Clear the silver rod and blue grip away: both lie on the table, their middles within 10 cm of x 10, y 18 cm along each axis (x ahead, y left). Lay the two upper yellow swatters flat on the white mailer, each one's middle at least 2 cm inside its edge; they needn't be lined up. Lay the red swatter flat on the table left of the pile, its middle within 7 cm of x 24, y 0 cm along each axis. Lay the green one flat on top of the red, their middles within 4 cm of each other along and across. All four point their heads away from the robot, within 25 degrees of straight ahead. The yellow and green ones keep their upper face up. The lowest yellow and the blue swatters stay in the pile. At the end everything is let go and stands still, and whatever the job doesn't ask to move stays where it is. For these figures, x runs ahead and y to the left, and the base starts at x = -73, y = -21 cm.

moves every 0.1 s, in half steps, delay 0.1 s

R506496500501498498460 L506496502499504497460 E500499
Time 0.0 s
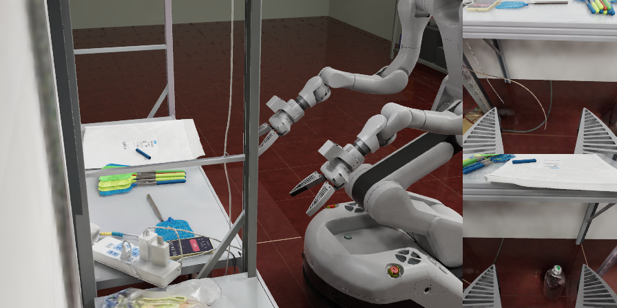C523 R515714759425563478471498596119e660656792 L550715649427565478470500596119e694656683 E500530

R514488502501498496460 L511490504499508496460
R533472502506494489460 L527472509497518489460
R550460501507490483460 L538460512495526482460
R566434504511484478460 L551440510493534477468
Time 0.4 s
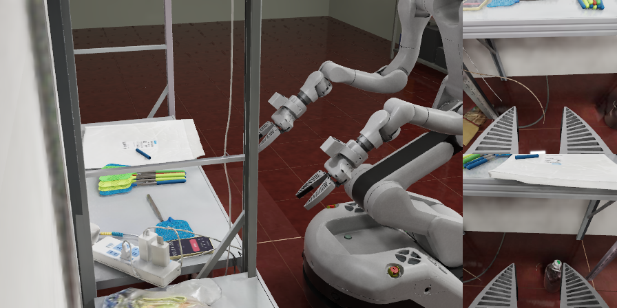C523 R520711760430568478468498595055e659656794 L554712652429569484480502598055e695654677 E500530

R543452503508490488483 L561430511491540474492
R508476502 L539452496492524485500
L515482480494504494500
L504496489e501500498
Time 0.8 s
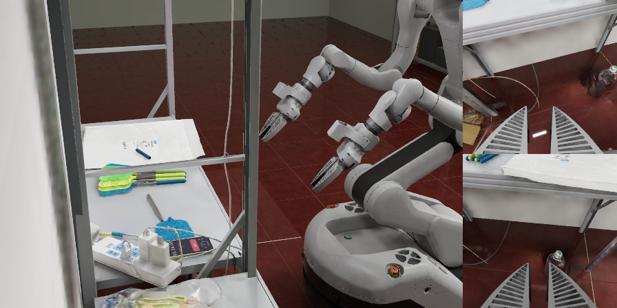C523 R527704761436573477463496593025e655656796 L563702655436577496501506600034e695645658 E500530

L502498488e499510516
Le499516523
Le499516523
Le499516523
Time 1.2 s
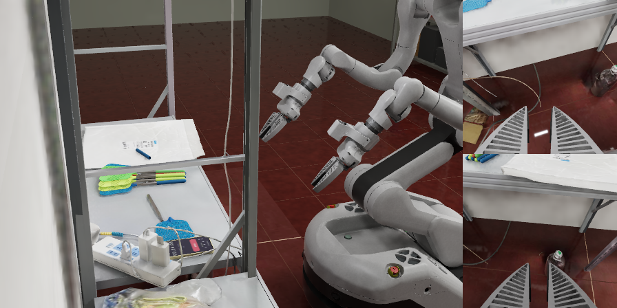C523 R527704761436573477462496593025e655656796 L563702654436577495500507600034e695643656 E500530

Le499516523
Le499516523
Le499516523
Le499516523
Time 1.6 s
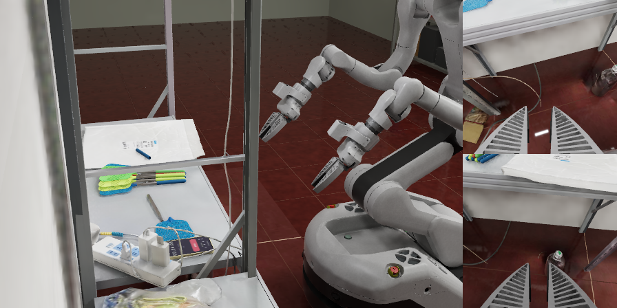C523 R527703761436573477462496593025e655656796 L563702654436577495500507600034e695643656 E500530

Le499518523
R504496499499496497500 L506494502499504496500e500472466
R508494501497492495500 L510488503500508494500e500454448
R516488501493484489500 L523470482492514491500
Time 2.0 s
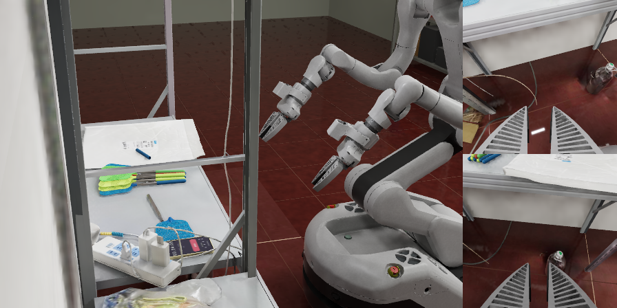C523 R527703760436573476462496592025e655656797 L563702657437578498502505600034e695641653 E500530

R522484509490480484500 L535460495492522487500
R526472529494474479500e403448677 L541444484489526482500
R535462530489466475500e399426678 L543432484489530482500
R555438537497466472500e391400671 L537420470487530483500
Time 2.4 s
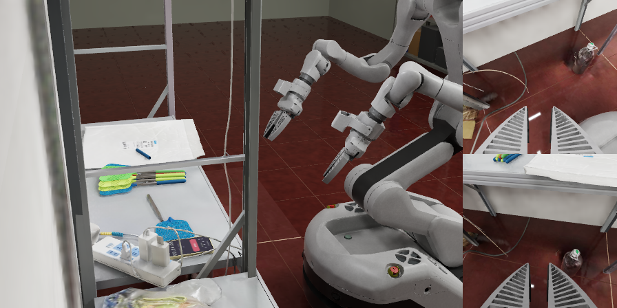C523 R534700756448576460447509585025e645652816 L573697662449586507523506597034e692618636 E500530

R566420549509472471500e391376650 L539420489489534482500e470342455
R578408546524484476500e395370611 L531410487490532484500
R585398548536494478500e397358593 L522402490492532487500
R600390547543498478500e392316596 L523406495492534487500
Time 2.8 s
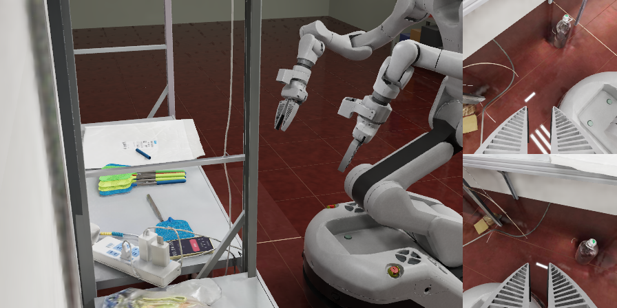C523 R545691757465582455437515576025e630638837 L587688663469594513547503588034e686590628 E500530

R611376554550502476500e382240605 L519402500491534489500
R601378572552508477500e392214594 L515418505494528492500
R582382600550518480500e412204577 L503430503496522494500
R553404611541526484500e446260563 L497460503496512499500
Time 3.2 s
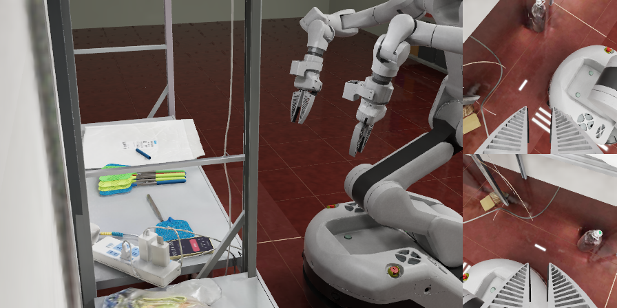C523 R560682751475590465429508570025e617617845 L595675664484598515565499576034e681572628 E500530

R532420609531528487500e475314553 L488478505
R511432592521528492500e493366542 L495494503
R488442557508520501500e504420528
R467450511498508508500
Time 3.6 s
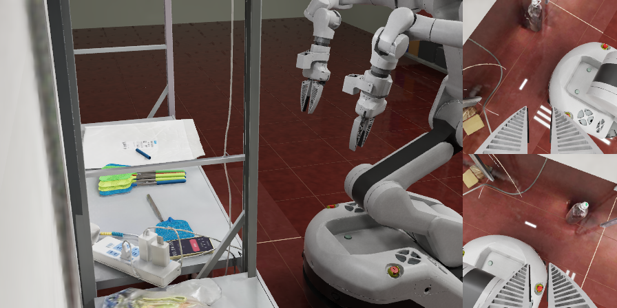C523 R569677763482597483435502576025e610594850 L594671664484598514568500574034e680569628 E500530

R490486499
R497496497
R499496497
R499496497
R499496497
R496496499
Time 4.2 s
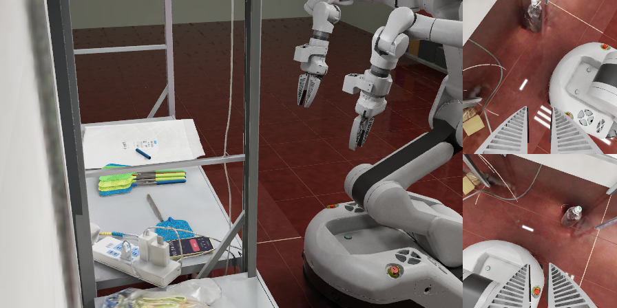C523 R565671765479596483438500578025e611590852 L594671665483598514568501574034e680569628 E500530

hold
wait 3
B505500500
B510501500
B515501499
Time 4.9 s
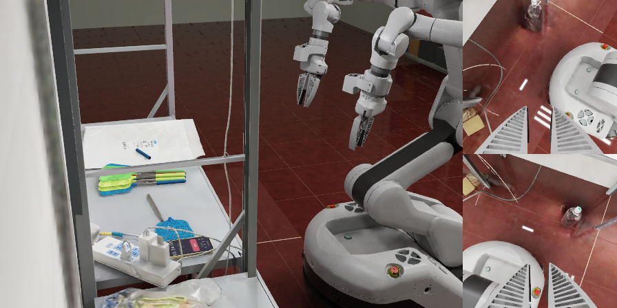C523 R565671765478596482438500578025e610590851 L594671665483598514568501574034e680569628 E500530

B519501499
B521502500
B522502500
B522502499
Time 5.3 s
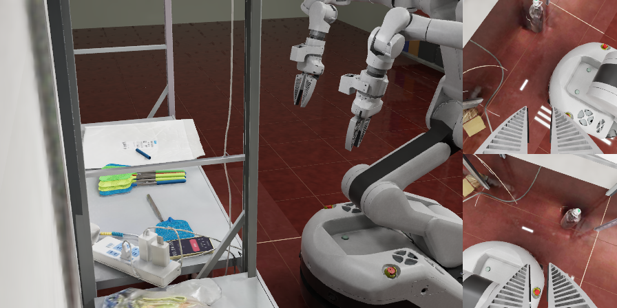C523 R561671763478596482438500578025e607590850 L591671663483598514568501573034e677569627 E500530

B522502499
B522503499
B522503499
B522503500
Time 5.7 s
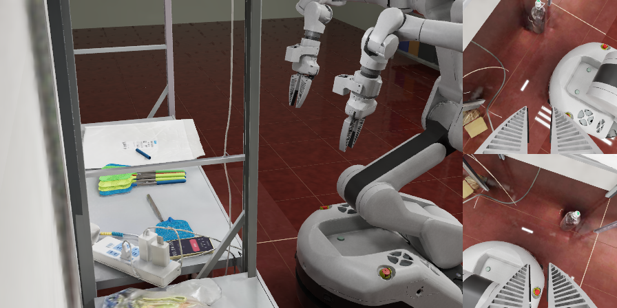C523 R556671762478596482438500578025e603590849 L586671662484598514568501573034e672569625 E500530

B522503500
B522503499
B522503499
B522503500
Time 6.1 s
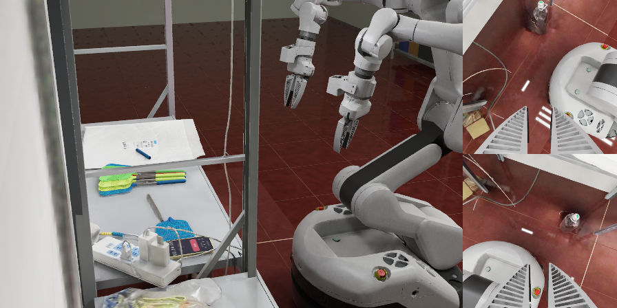C523 R552671760478596482438500578025e598590847 L581671660484598514568501573034e667569623 E500530

B522503499
B522502499
B522502499
B522502499
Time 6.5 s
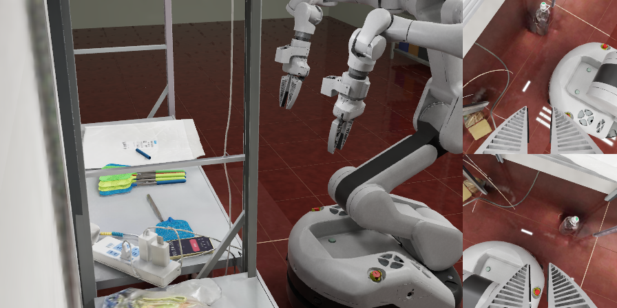C523 R547671758478596482438500579025e593590845 L576671658484598514568501573034e662569621 E500530

B522503499
B522503499
B522503500
B521503500
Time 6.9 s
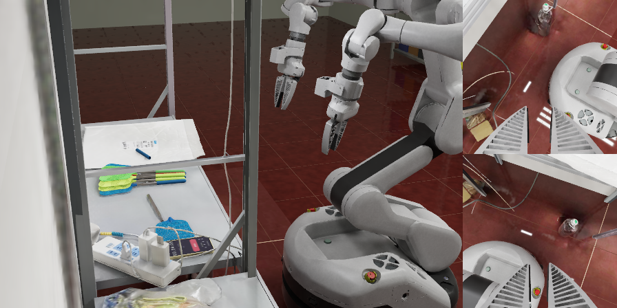C523 R542671757478596482438500579025e589590843 L572671656484598514568501573034e657569619 E500530

B521503499
B521503499
B522503499
B522503499
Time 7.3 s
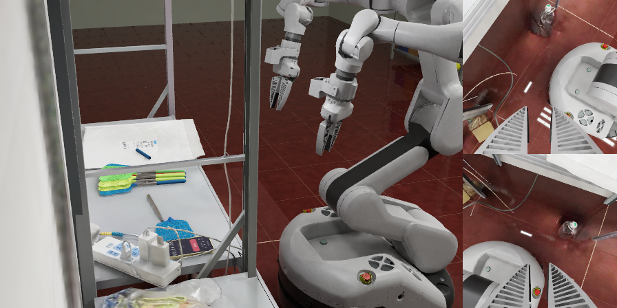C523 R538671755478596482438500579025e585590842 L568671655484598514568501573034e653569618 E500530

B522503499
B522503500
B522502500
B522502499
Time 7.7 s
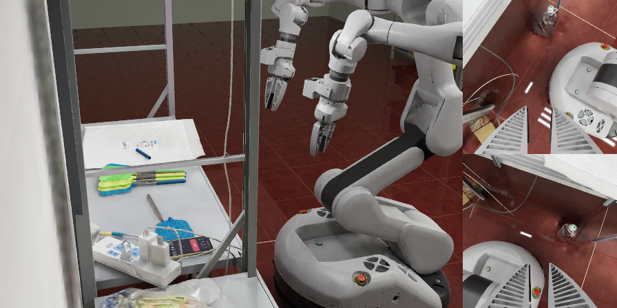C523 R533671753478596482438500579025e580590840 L562671653484598514568501573034e648569616 E500530

B522502499
B522503499
B522503499
B522503500
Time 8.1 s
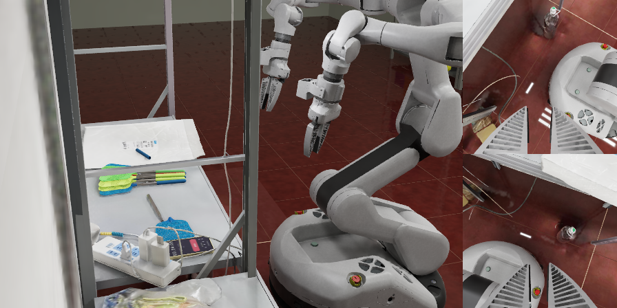C523 R529671751478596482438500579025e575590838 L557671651484598514568501573034e643569614 E500530

B522503500
B522503499
B522503499
B522503499
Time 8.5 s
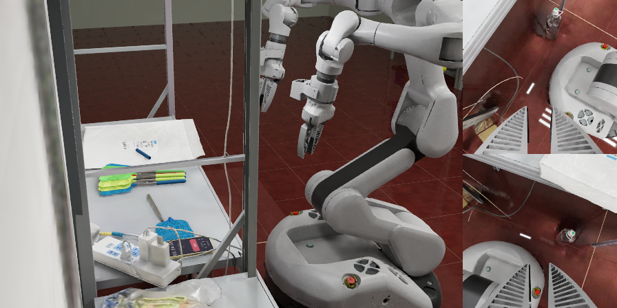C523 R524671750478596482438500579025e571590836 L553671649484598514568501573034e638569612 E500530

B522503499
B522503500
B522503500
B522503499
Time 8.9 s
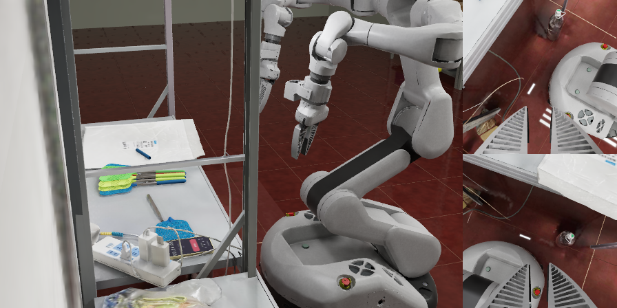C523 R519671748478596482439500579025e566590834 L548671647484598514568501573034e634569610 E500530

B522502499
B522502499
B522502499
B522503499
